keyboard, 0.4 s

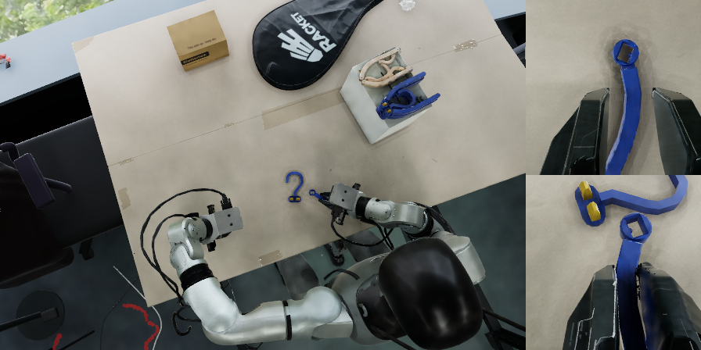R 154 901 104, -73 64 25, 33 0 94, 11. L -87 892 36, 41 90 12, 29 0 -96, 21. Camera 942, 0 98 18, 100 0 0

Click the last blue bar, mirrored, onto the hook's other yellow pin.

R> d1 s1 x11
